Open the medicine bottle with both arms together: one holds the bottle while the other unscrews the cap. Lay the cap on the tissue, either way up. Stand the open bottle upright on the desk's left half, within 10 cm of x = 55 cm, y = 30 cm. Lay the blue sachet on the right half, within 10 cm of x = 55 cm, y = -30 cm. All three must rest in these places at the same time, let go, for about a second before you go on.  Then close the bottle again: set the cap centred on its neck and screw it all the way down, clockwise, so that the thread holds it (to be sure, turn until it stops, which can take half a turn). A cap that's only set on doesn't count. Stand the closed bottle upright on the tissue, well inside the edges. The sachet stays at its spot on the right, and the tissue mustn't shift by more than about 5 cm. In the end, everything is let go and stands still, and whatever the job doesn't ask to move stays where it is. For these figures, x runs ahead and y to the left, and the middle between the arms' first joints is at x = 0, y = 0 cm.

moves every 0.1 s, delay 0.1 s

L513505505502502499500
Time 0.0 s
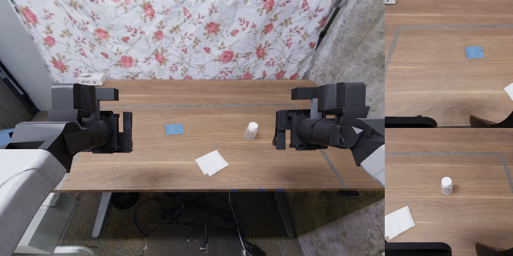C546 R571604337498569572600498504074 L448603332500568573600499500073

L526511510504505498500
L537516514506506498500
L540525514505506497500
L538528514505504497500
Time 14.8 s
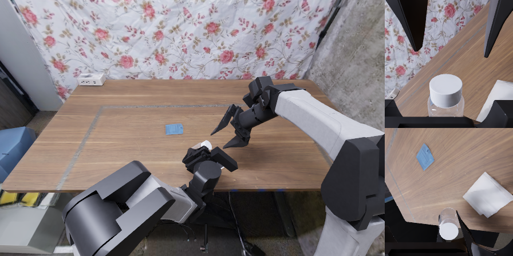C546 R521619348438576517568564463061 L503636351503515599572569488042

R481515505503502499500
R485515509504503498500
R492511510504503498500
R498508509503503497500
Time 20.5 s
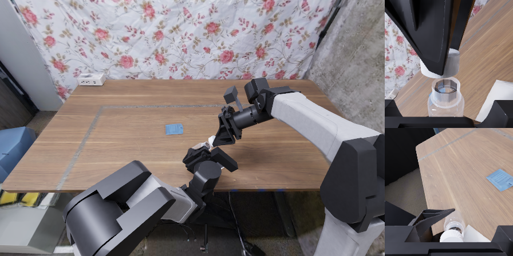C546 R520619348417555506529533590032 L503636352504515599572569487042

R500498501
hold
hold
hold
hold
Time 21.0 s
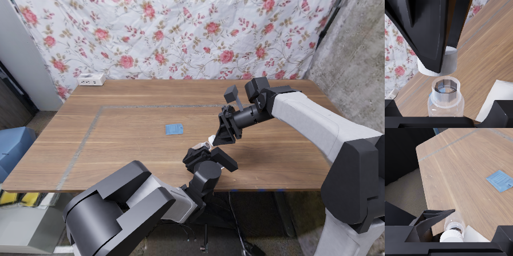C546 R520618348417555507528532590032 L503637352504515599572569487042

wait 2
R504498501500502498490 L485499503500499496490
R509495501499503497490 L470498506501499492490
R513492501499504496490 L459498508501498489490
R512497500498507491490 L455496511502498485490
R509504499496510487490 L461493513504500483490
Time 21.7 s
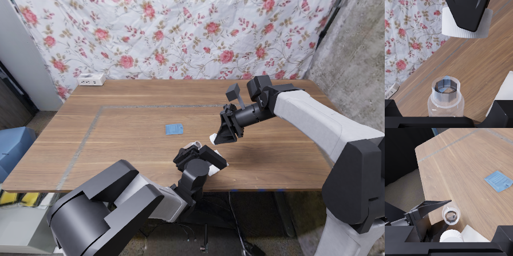C546 R521616349417556508530532590032 L492638353501517599574566488042

R505511497494511485490 L467491512505502482490
R503516497493513484490 L469491515505502481490
R500519496492513483490 L470492517505502481490
R500519496493513483490 L471493518505503482490
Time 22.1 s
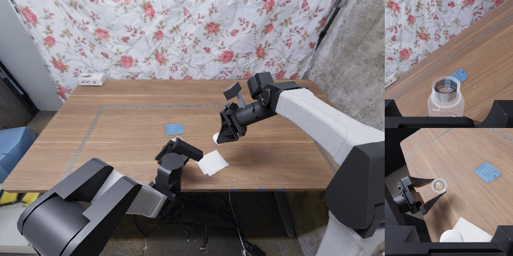C546 R524617350425565514542530586032 L478637357499516599583555492042

R501519497493514483490 L472496521505503482490
R502520498493515482490 L473497523505503483490
R503520498493515483490 L475499525505503483490
R503520498493515482490 L477503529504503484490
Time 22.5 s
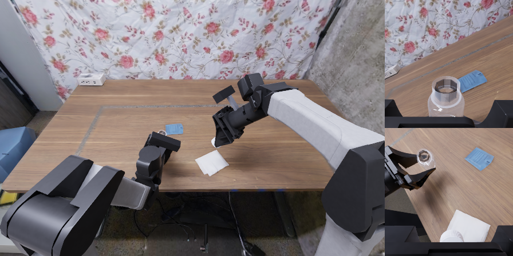C546 R523621349437575518555526579032 L465637363499514599591542495042

R503521499493515482490 L479506535503503484490
R503521499493515482490 L481506537503503484490
R502525499492515482490 L480505537504503484490
R503531497490515481490 L478507535503503485490
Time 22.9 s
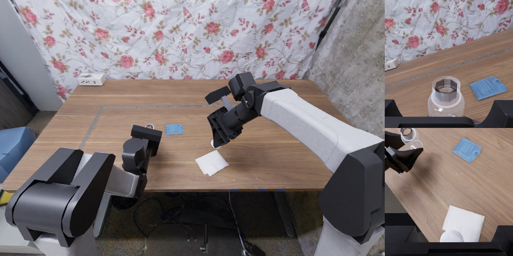C546 R523621349450583524567519572032 L455638372499512599596528497042

R504535497489515481490 L477509534503503485490
R504538495488515481490 L476510535503502485490
R504537495489515481490 L476511535502502485490
R504536495490515481490 L477512534502502485490
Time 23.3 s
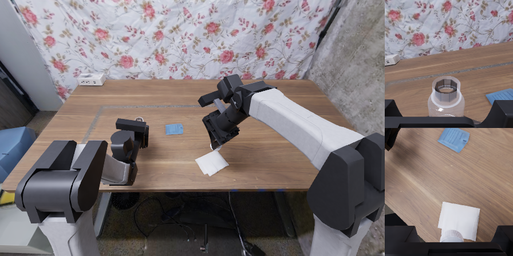C546 R522626349464590525577513563032 L445639382499509600599515499042

R504530496492512485490 L487511523501503489490
R504535496492511485490 L491522517499503491490
R504539497492511485490 L495530512498503492490
R502542498492510485490 L494534513498502493490
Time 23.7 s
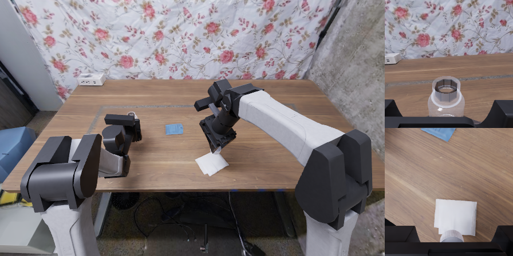C546 R523630349477594524584507554032 L438640389500506600600506499042

R501537496493507488490 L494525509499501495490
R501533496494505491490 L495517508501500496490
R501528497496503493490 L498510507503500498490
R501530498496502494490 L500511507503501498490
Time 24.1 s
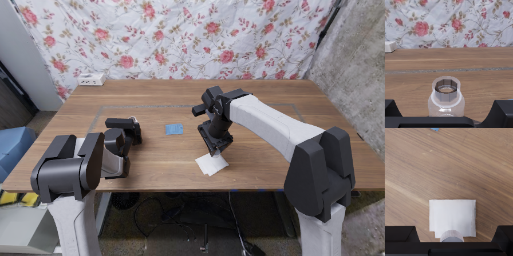C546 R523636349485596522587502549032 L437647390501510599600501498042

R500533498496502495490 L499514505
R499535498496502495490 L499514505
R499537498496501495490 L499512505
R499538499496501495490 L498511506503500499490
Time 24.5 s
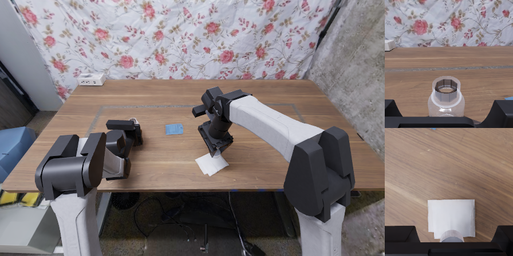C546 R523637349486596522588502548032 L438650390502511599600501498042

R498537499496501495490 L498510506503500499490
R498534499496501495490 L498509505503500499490
R499531498496501496490 L498507505
R499529498497501496490 L498505505
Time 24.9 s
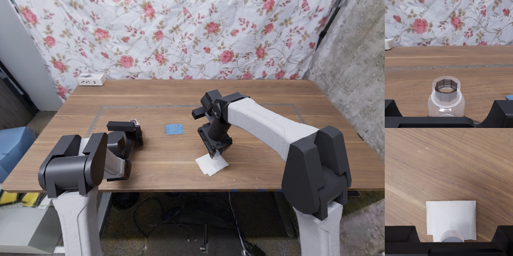C546 R523640349486597522588502548032 L438651390502510599600501498042

R499528497497501496490 L498506505
R499527497497501496490 L498506505
R499526497497501496490 L498507504
R499523497497501496490 L498506503
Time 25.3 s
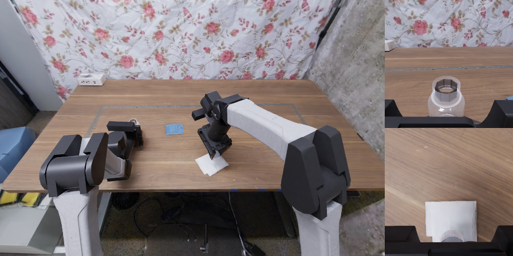C546 R523642349487597521588501548032 L438652391502509600600501498042

R499516498498500497490 L498503501
R500506500 L499499502
L500497502
R500497502
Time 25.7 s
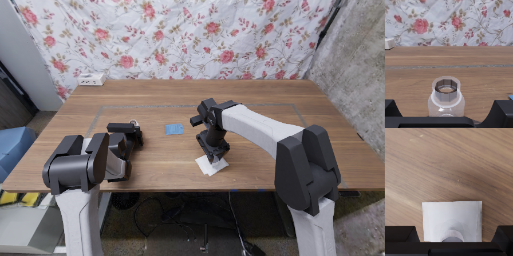C546 R523648348490598519588500548032 L437653392502508600600500498042

R500497501
R500497500 L501503499
R500497500 L501503499
R500498500 L500503499
R500497500 L500503499
R500497500 L500502499
R500497500 L500502499
R500498500 L500502499
R500498500
R500498500
R500498500 L500502499
R500498500 L500502499
R500498500
R500498500
R500501500
R500504500
R500506500
R500509500
